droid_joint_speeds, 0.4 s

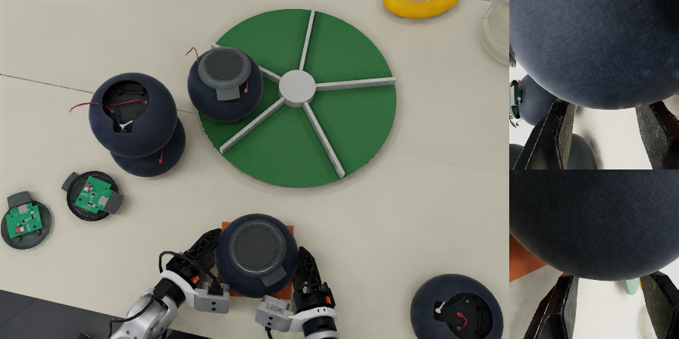R joints 13 -4 9 -27 -76 -13 29, 265 -74 53, 85 37 -37, 40 0 92, 42. L joints 11 10 -11 -28 75 -8 -29, 268 71 52, 84 -38 -37, -40 0 -91, 41. Camera 140 -23 842, 32 7 -95, 21 -98 0

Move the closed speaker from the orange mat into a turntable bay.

[-0.06, 0.04, -0.01, -0.35, 0.08, 0.10, 0.42, 0.49, -0.08, -0.02, 0.01, -0.35, -0.06, 0.13, -0.43, 0.50]
